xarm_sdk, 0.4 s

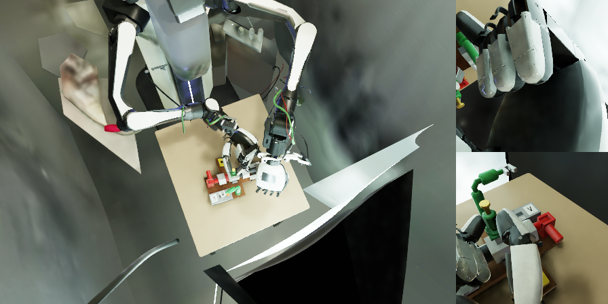R 472 6 98, 66 -52 -54, -58 -81 8, 13, tips 43 93 64, 45 54 69, 22 75 5, 35 74 -9, 46 75 -28. L 531 118 104, -38 -23 -90, 82 -53 -21, 35, tips 38 -104 73, 39 -44 75, 22 -73 14, 36 -74 -2, 51 -73 -16. Camera 766 -135 1452, -26 10 -96, 37 93 0
right.set_servo_cartesian([472.5, 5.9, 98.5, 171.5, -57.2, -28.1])
right.set_gripper_position(118)
right.move_thumb(43.5, 93.3, 64.1)
right.move_index(45.0, 54.1, 69.2)
right.move_middle(21.8, 74.6, 5.2)
right.move_ring(35.1, 74.4, -8.8)
right.move_little(46.2, 74.6, -28.1)
left.set_servo_cartesian([531.0, 118.2, 104.1, -167.0, 23.1, 62.2])
left.set_gripper_position(316)
left.move_thumb(38.3, -104.2, 73.3)
left.move_index(39.3, -43.6, 74.9)
left.move_middle(22.0, -73.2, 13.8)
left.move_ring(35.5, -74.0, -1.8)
left.move_little(50.5, -73.1, -16.0)

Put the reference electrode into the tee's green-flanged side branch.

right.set_servo_cartesian([472.6, 5.9, 97.0, 171.4, -57.6, -28.0])
right.set_gripper_position(296)
right.move_thumb(43.3, 98.2, 65.4)
right.move_index(45.5, 48.7, 71.0)
left.set_servo_cartesian([531.0, 118.1, 104.1, -167.0, 23.1, 62.1])
left.set_gripper_position(363)
left.move_thumb(38.3, -103.9, 73.2)
left.move_index(39.3, -43.9, 74.8)
